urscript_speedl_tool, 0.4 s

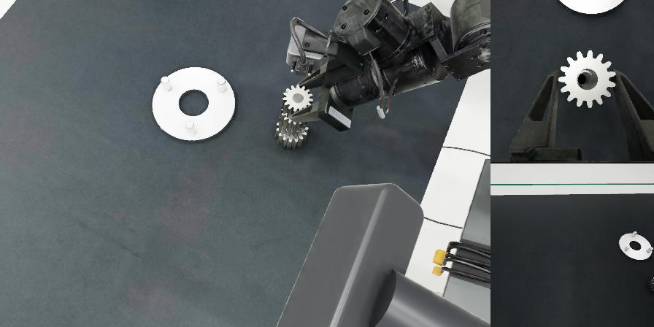R 75 539 299, -61 78 15, 25 0 97, 41. Camera 659, 0 93 36, 100 0 0

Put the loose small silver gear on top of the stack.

speedl(in_tool([-0.016, 0.004, 0.019, 0.00, 0.00, 0.00]), a=5)
rq_move(255)
